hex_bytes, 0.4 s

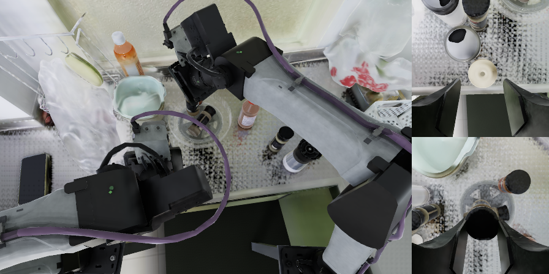R -36 444 338, -47 73 50, 73 0 68, 37. L -102 478 124, -8 73 67, 99 1 11, 57. Camera 618, 0 91 42, 100 0 0

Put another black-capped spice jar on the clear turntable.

82D66D9988027FB7EFBA68017FE8068037F47F655A
